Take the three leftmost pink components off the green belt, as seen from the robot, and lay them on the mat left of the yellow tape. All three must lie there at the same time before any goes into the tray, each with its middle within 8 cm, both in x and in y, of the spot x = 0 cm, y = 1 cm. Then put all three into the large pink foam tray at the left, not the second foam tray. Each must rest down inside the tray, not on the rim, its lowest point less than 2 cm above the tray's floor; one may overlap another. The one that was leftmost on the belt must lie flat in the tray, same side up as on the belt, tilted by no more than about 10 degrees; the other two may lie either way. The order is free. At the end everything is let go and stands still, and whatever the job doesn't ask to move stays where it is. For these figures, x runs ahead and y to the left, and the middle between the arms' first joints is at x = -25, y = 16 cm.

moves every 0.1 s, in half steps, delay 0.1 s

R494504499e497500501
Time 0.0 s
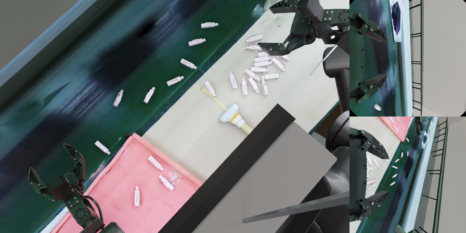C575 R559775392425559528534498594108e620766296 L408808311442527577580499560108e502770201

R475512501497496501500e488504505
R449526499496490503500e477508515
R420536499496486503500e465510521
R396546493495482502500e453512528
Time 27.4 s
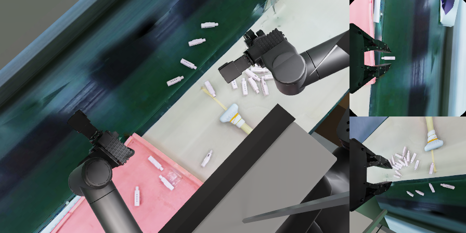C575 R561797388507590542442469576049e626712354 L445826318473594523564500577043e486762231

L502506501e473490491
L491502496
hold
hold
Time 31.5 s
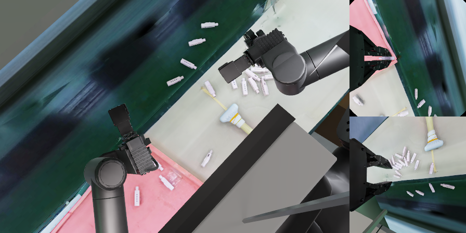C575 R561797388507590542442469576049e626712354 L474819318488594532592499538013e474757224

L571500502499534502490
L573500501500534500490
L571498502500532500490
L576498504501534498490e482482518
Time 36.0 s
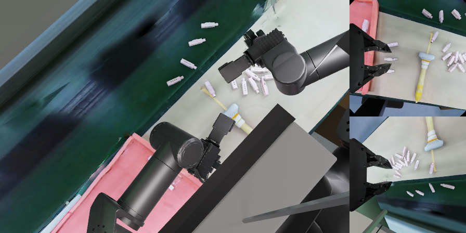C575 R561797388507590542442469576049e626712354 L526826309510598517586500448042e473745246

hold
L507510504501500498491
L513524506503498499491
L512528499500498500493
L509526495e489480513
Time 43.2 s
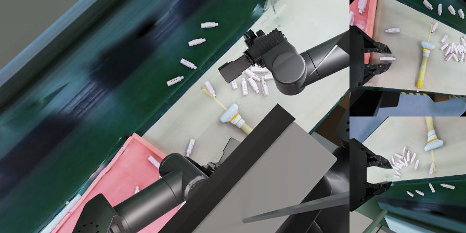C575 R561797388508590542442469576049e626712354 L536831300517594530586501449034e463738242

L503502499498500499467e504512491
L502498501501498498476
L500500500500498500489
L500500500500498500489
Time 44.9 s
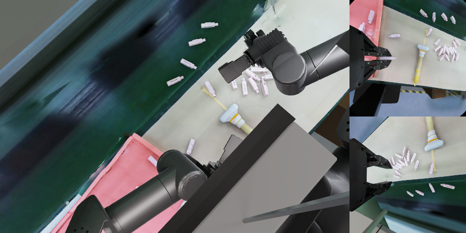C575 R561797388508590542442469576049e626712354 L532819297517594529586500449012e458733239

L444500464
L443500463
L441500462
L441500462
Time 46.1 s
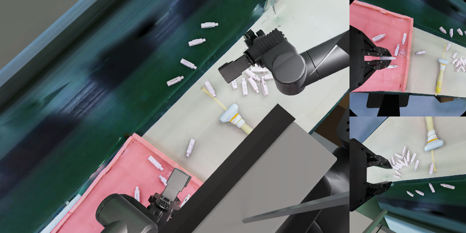C575 R561797388508590542442469576049e626712354 L497819276517594530586500449012e444720204

L470546479
L488542483
L499532488
L503518495
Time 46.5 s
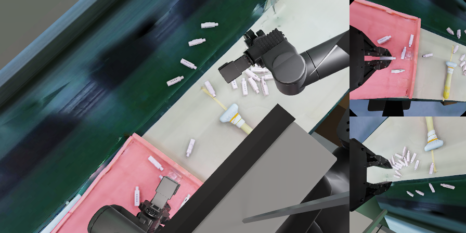C575 R561797388508590542442469576049e626712354 L493825274516594530586501449012e444719200

L504512496
L504506497501500498517
L505504498501500498517
L504502496498500499514
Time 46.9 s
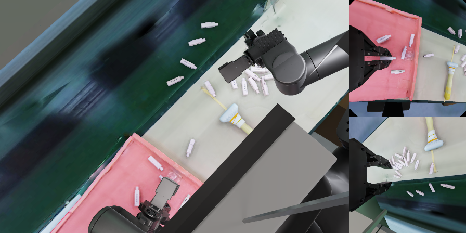C575 R561797388508590542442469576049e626712354 L493827274517594530586501449018e444720200

L504502497498500499506
hold
hold
hold
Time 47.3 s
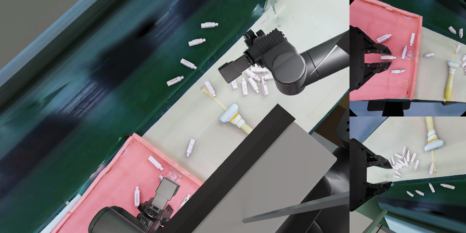C575 R561797388508590542442469576049e626712354 L493827273517594530586500449028e444719200

hold
L501472498
L501444498
L505414527504500502515
L514400549504500502515
L510434543504502502511
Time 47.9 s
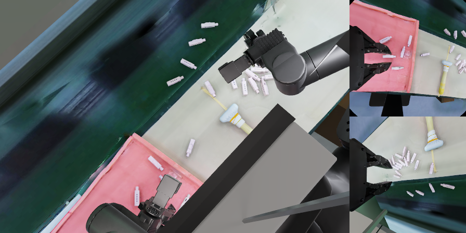C575 R561797388508590542442469576049e626712354 L496813276518594529587499450039e443716201

L498476521
hold
hold
hold
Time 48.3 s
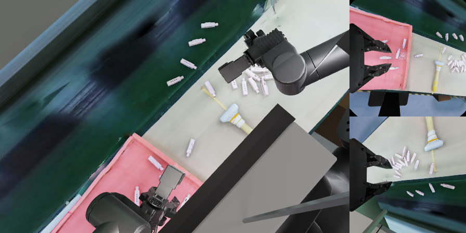C575 R561797388508590542442469576049e626712354 L496810278517594530586500449042e443716206

L500508518502498501500e502512514
L511526568508496502500e513546546
L534546624513492500500e533588581
L565556653514484494500e559620598
L588556651512478488500e583628590
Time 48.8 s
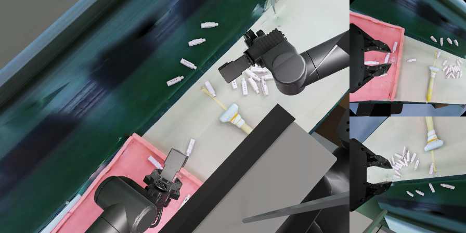C575 R561797388508590542442469576049e626712354 L499816297514592537588505454042e447725214

L590548620510476485500e587612568
L566532570504482487500e566572537
L528514525499492493500e530532512
L504502504
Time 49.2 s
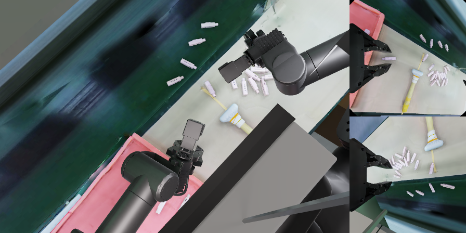C575 R561797388508590542442469576049e626712354 L514824317516588544594500466042e460744227

hold
hold
hold
L504516504500498500491
L507534508502496501491
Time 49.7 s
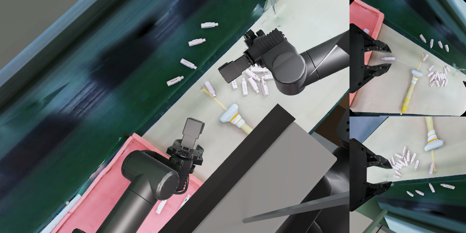C575 R561797388508590542442469576049e626712354 L514825318515588545594500467040e462745227

L508536502500498500493
L508530493
L503518499
L502512496
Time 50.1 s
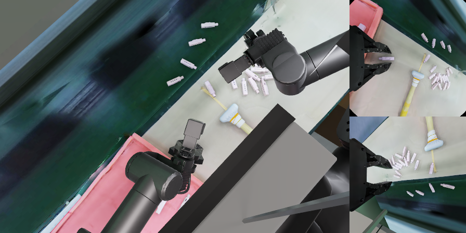C575 R561797388508590542442469576049e626712354 L514830319515588545595501468034e463747228

L503506499500500500467
L502504496500500500467
L501502498500500500476
L501502498500500500488
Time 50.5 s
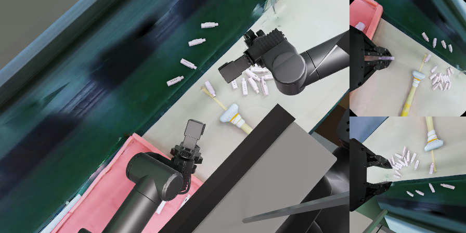C575 R561797388508590542442469576049e626712354 L515831319515588545595500468013e463747227

L501502498500500500488
L501502498500500500488
L498480499
L498458499
L497434505
L495424506
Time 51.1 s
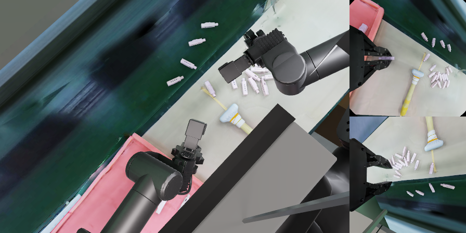C575 R561797388508590542442469576049e626712354 L515826318515589544595500468013e463746227

L496452507
L494482508
hold
hold
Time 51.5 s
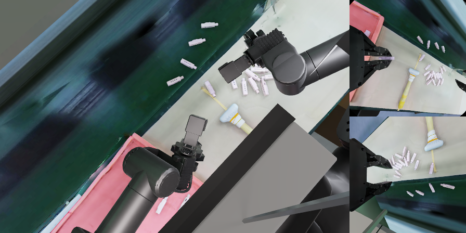C575 R561797388508590542442469576049e626712354 L515818318515588545595500468013e461744227

L476498490500496500490
L453498481500492500490
L441498475500490500490
L443498476500490500490
L443498476500490500490
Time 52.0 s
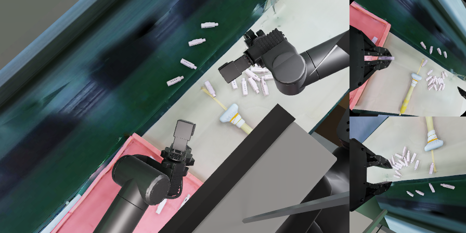C575 R561797388508590542442469576049e626712354 L504818314512588545596501474013e457742220

L443498476501490498490
L441498475501490498490
L439500474500488500490
L441498475500488500490
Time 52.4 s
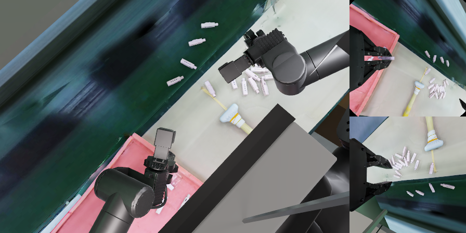C575 R561797388508590542442469576049e626712354 L492818309509588546598500481013e454739211

L444498474500490500490
L441500475500490500490
L443502476500490500490
L465500485500494500490
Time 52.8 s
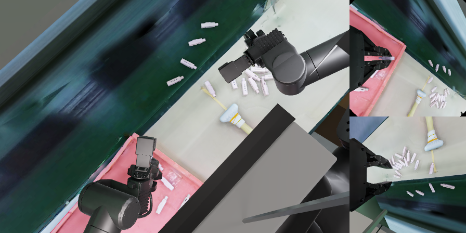C575 R561797388508590542442469576049e626712354 L481819303505588547599500488013e452736204

L475510488500494500490
L476516490
L471520486498494499490
L483514489
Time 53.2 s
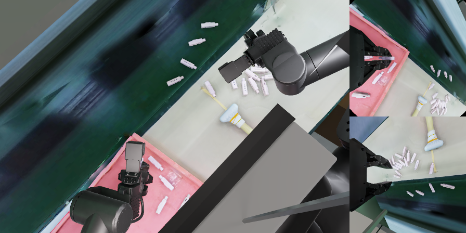C575 R561797388508590542442469576049e626712354 L475821301503588547600501492013e451735201

L492516494
L497518496
L500520496
L502518496
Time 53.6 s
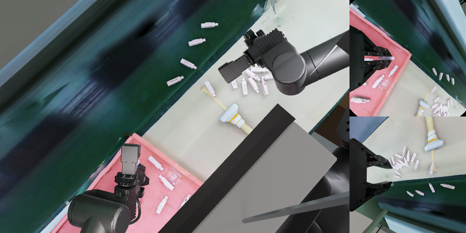C575 R561797388508590542442469576049e626712354 L474823301503588547600501493013e451735200

L501516498
L501516498
L503514499
L504508500501500498516
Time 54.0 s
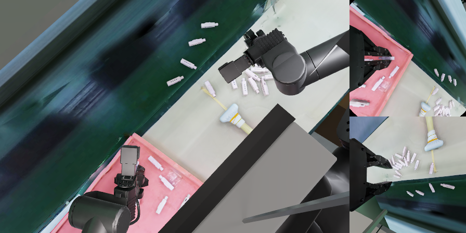C575 R561797388508590542442469576049e626712354 L473826300503588547600501493013e452736200

L504504500501500498516
L503502499500500500513
L501502498500500500506
hold
